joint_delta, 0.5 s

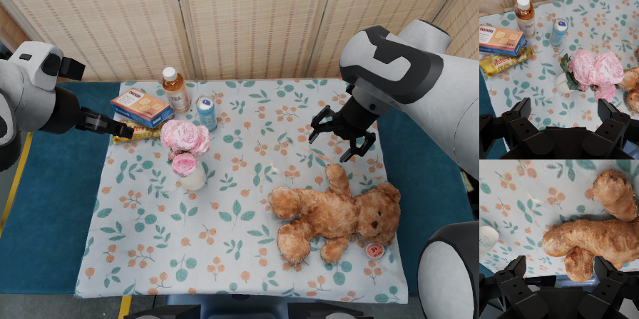R joints 15 8 -22 -124 25 106 -39, 454 -221 203, -33 41 -85, -49 -84 -22, 85. L joints 2 -32 6 -143 -20 122 -8, 432 250 377, 24 -31 -92, -38 -90 21, 85. Camera 142 -10 880, 40 1 -92, -1 -100 -2

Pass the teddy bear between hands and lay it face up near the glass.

R499522501486343585338501 L546573396667611328238499
